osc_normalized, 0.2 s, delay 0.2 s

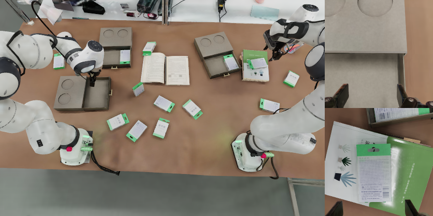R 576 -684 141, 0 0 -100, 98 20 0, 88. L 374 459 96, -2 39 -92, 100 6 0, 72. Camera -168 -12 1073, 35 1 -94, 3 -100 0

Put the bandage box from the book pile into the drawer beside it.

[-0.017, 0.050, -0.138, 0.000, 0.000, 0.000, -0.99, 0.119, -0.133, 0.031, -0.043, 0.002, -0.227, -1.00]
